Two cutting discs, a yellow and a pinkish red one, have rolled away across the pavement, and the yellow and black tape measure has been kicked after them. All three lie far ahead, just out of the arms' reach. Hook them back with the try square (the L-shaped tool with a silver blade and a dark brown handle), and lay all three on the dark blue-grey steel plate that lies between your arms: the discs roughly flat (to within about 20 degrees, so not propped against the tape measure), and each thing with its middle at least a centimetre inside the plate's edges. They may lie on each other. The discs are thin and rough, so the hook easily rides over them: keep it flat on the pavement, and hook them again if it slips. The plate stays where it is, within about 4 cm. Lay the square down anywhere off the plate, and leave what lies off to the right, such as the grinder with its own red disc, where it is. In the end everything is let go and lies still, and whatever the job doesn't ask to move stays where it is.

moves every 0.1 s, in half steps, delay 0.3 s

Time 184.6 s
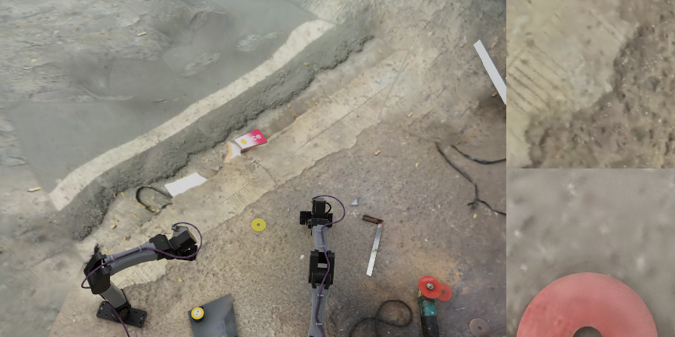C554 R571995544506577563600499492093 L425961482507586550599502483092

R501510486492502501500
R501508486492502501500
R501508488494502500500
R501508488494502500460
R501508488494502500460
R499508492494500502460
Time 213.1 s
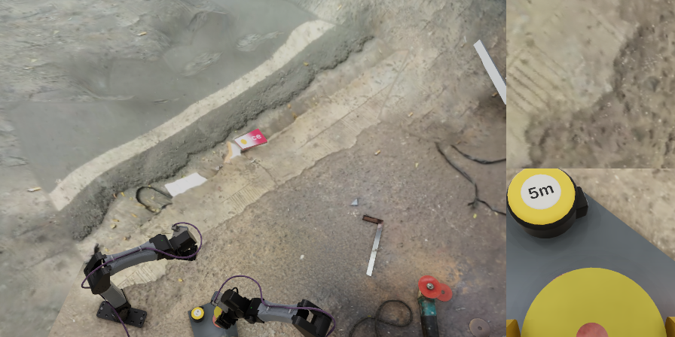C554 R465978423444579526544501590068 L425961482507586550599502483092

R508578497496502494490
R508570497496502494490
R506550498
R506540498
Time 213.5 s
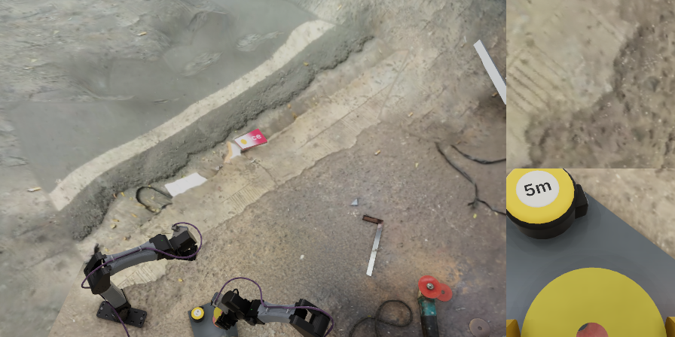C554 R465982424443577527543501590068 L425961482507586550599502483092

R508538497498502494519
R512540495495502492519
R514542495495502490517
R515544493495500490500
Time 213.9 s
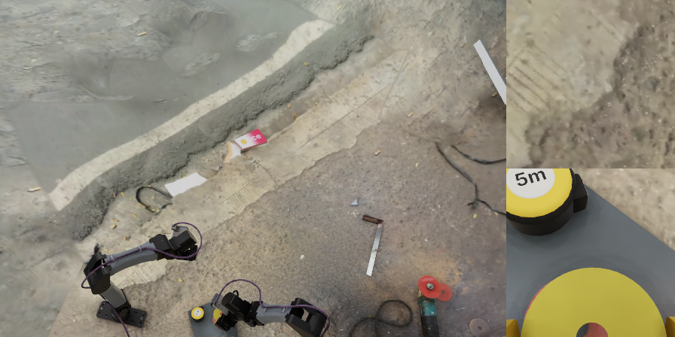C554 R464984424442577527543501590068 L425961482507586550599502483092

R515538493495500490500
R512524495496500494500
R506486498
R506460498
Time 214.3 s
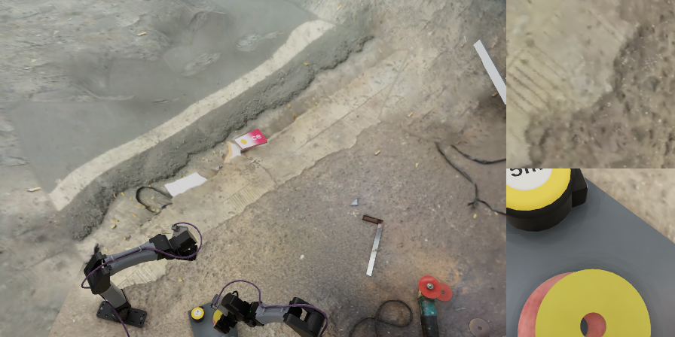C554 R465987424443578526543501590086 L425961482507586550599502483092

R509426491500498500500
R511392487500496502500
R512356477502492504500
R515344465502490504500
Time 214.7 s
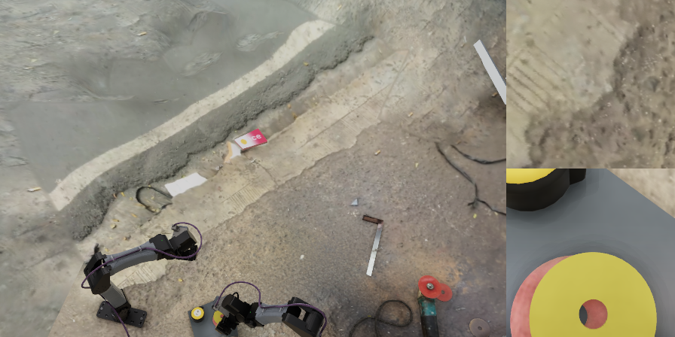C554 R467989423446580525543501590086 L425961482507586550599502483092

R529358439500486498500
R542376420498484494500
R541420439495488490500
R535456463495494490500
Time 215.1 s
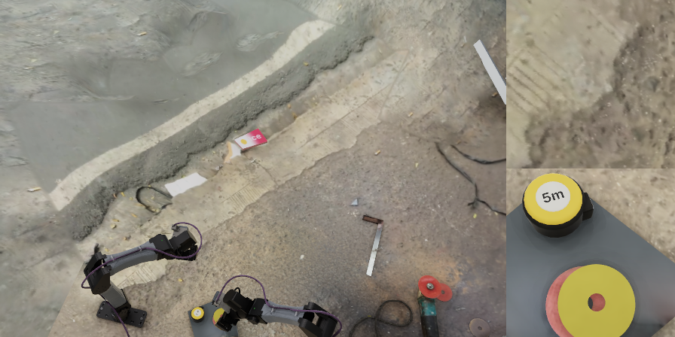C554 R467970421441577526542501591086 L425961481507586550599502483092

R527480486495500492500
R519486490498500494500
R514480495
R510476497
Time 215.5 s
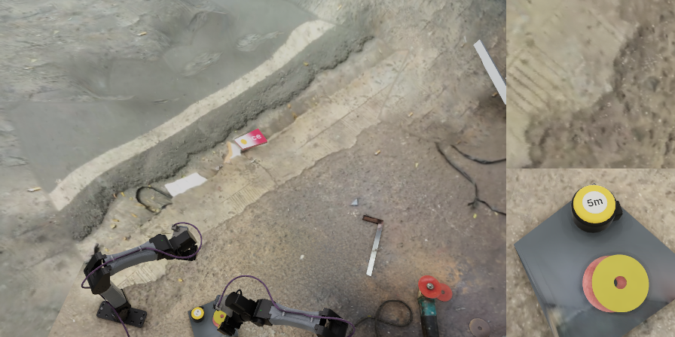C554 R470959412441578521535501594086 L425961481507586550599502483092

R506474498
R502474500
R500482500
R500494500
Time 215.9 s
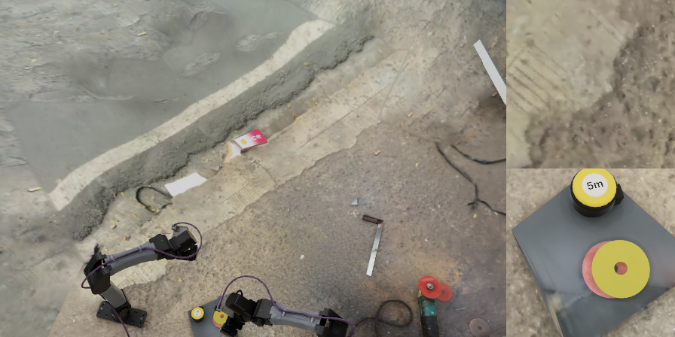C554 R471960412444580520535501593086 L425961481507586550599502483092

hold
hold
hold
hold
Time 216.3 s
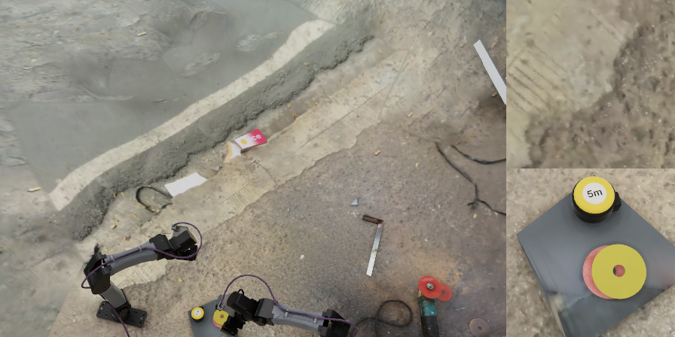C554 R472957412442579521535501594086 L425961481507586550599502483092

hold
hold
hold
hold
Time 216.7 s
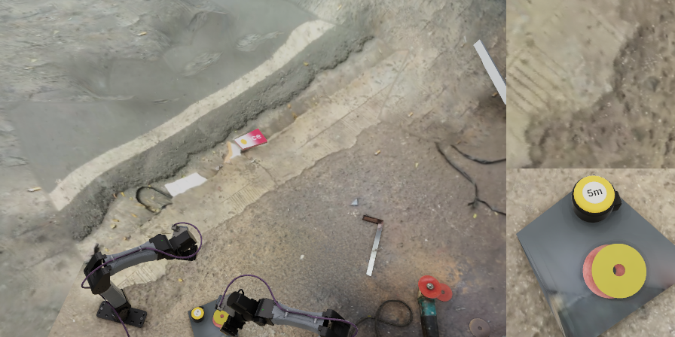C554 R472957412443579521535501594086 L425961481507586550599502483092

hold
hold
hold
hold
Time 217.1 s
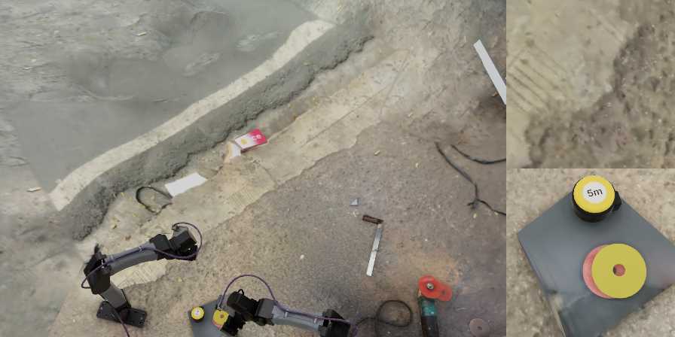C554 R472957412443579521535501594086 L425961481507586550599502483092

hold
hold
hold
hold
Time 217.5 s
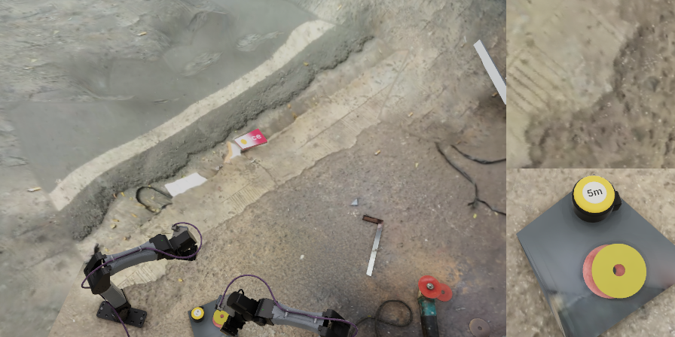C554 R472957412443579521535501594086 L425961481507586550599502483092

done
